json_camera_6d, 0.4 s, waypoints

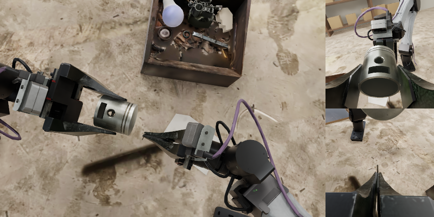R -28 57 637, -94 -33 -3, 32 -93 21, 1. L -87 10 536, 94 25 -23, -28 96 -8, 57. Camera 866, 17 -22 -96
{"right": {"position": [-0.028, 0.057, 0.637], "rotation": [0.100, -0.188, -0.977, 0.315, -0.926, 0.210], "gripper": 0.001}, "left": {"position": [-0.087, 0.010, 0.536], "rotation": [-0.199, -0.139, -0.970, -0.279, 0.957, -0.080], "gripper": 0.057}}

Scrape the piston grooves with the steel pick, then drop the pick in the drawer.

{"right": {"position": [-0.047, 0.046, 0.623], "rotation": [0.147, -0.136, -0.980, 0.324, -0.929, 0.178], "gripper": 0.000}, "left": {"position": [-0.086, 0.011, 0.542], "rotation": [-0.163, -0.152, -0.975, -0.282, 0.954, -0.101], "gripper": 0.015}}
